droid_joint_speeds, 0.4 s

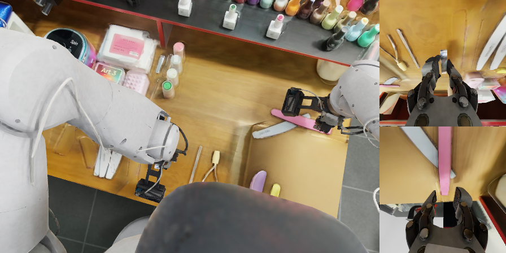R joints 28 -77 -67 -67 -3 -44 26, 506 -223 57, 0 0 -100, 100 -2 0, 42. L joints 136 82 -112 -122 85 -21 3, 278 160 53, 0 0 -100, -3 100 0, 13. Camera 169 43 931, 23 8 -97, 31 -95 0

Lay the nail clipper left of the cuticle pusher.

[-0.19, -0.02, 0.00, 0.12, -0.09, 0.06, -0.08, 0.65, 0.21, 0.05, 0.03, 0.11, 0.02, 0.05, -0.11, 1.00]
